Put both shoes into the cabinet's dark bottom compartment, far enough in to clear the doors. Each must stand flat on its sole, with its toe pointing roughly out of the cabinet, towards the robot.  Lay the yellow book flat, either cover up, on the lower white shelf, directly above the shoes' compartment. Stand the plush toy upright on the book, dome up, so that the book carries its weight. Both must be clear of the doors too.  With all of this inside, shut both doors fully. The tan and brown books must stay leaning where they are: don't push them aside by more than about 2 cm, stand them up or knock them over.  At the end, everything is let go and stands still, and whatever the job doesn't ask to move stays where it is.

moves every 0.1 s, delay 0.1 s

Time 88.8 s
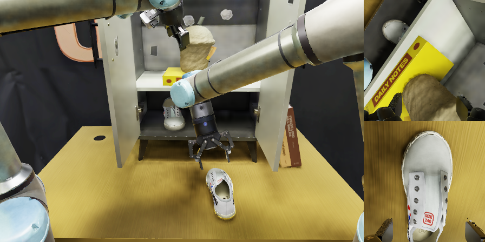C523 R526623433523590464597478508088 L494525477509570570446444563070

hold
R503521499
R511557495
R517572493
R514547494
R505514498
hold
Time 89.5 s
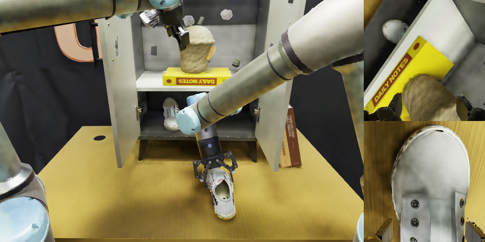C523 R530641431524590464597478508088 L494525477509570570446444563070

hold
hold
R501500500500501500460
R501500500500501500460
R500500500500501501460
R499500500500500501460
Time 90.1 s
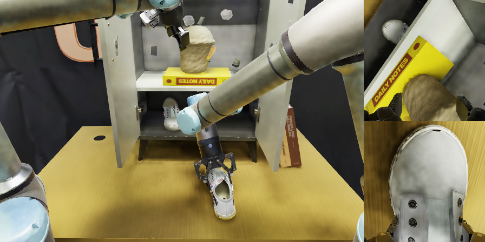C523 R530641431523590464597478508069 L494525477509570570446444563070

R499500500500500501460
R500500500500500500460
R500500500500500500460
R500500500500500500460
hold
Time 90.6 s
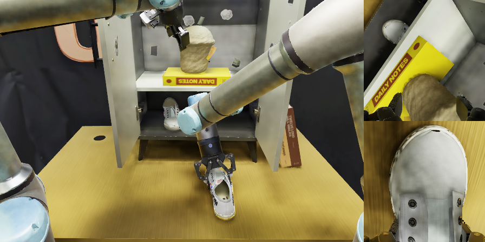C523 R530641431523591464597478508067 L494525477509570570446444563070

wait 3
R496481500
R491462500
R487454499504502503490
R487462497507504505490
R488475494512507509490
R487481493514509510490
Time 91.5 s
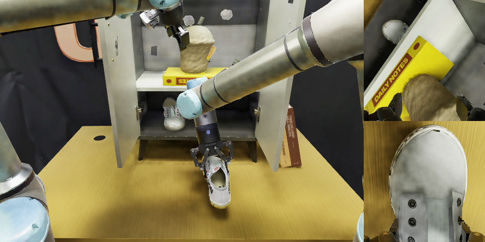C523 R525626430517594470599483502067 L494525477509570570446444563070

R488486492516510512490
R487485492517510511490
R488486492517510512490
R487485492517510511490
R488486493516510512490
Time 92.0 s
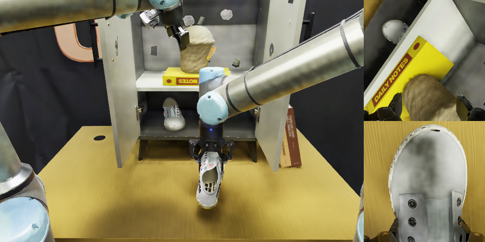C523 R520620427496600495599503484067 L494525477509570570446444563070

R487485493516510512490
R488486492516510512490
R488485492516510512490
R492490495507529511490
R496495498496548512490
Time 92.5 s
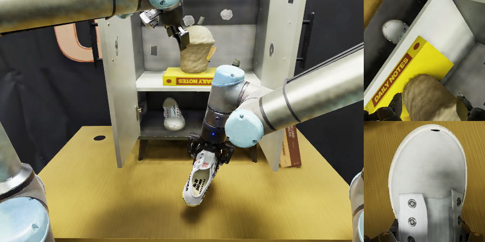C523 R514614424481596521592525469067 L494525477509570570446444563070

R500500501488562513490
R500500500487561513490
R500500500488560512490
R499500500488561513490
R499500500488561513490
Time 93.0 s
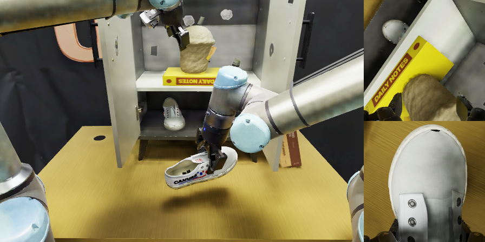C523 R514614424482596521520525405067 L494525477509570570446444563070

R500500500488561514490
R500500500487561513490
R500500500487561513490
R499499500492539508490
R500500501497517503490
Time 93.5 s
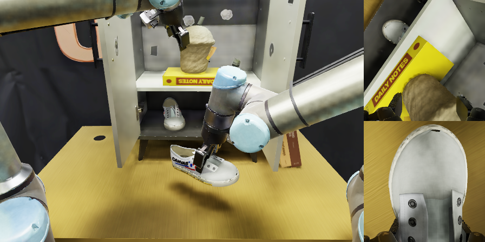C523 R514614424481596521433503426067 L494525477509570570446444563070

hold
hold
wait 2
R500499509502503501490
R499496532506513504490
R500491565511526509490
